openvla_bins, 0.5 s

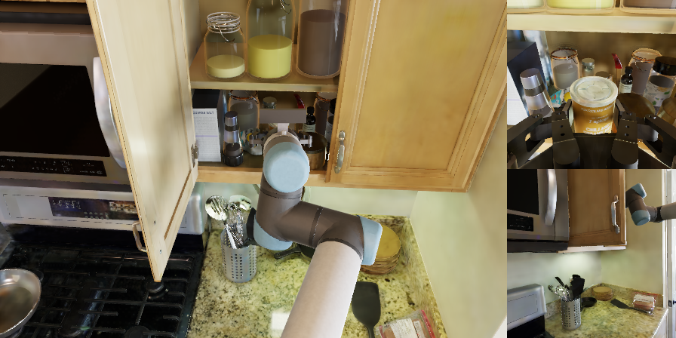R 59 -83 939, 1 -29 96, 100 0 -1, 44. Camera 1166, 0 -80 -60

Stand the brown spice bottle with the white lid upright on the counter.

151 210 153 128 151 146 14
